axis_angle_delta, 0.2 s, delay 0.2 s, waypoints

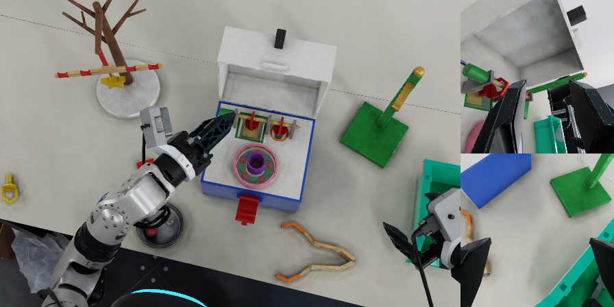R 287 -294 140, 56 54 -63, 68 -73 -2, 81. L 361 10 206, 84 -53 -14, -14 -45 88, 36. Camera 74 -52 946, 30 6 -95, 18 -98 0

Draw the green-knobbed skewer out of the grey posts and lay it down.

right position: 0.1 -0.1 -0.1; rotation: 0.46 -0.20 -0.86 0.2; gripper: 8.2
left position: 0.4 1.0 -2.1; rotation: -0.33 0.62 0.71 19.8; gripper: 3.5
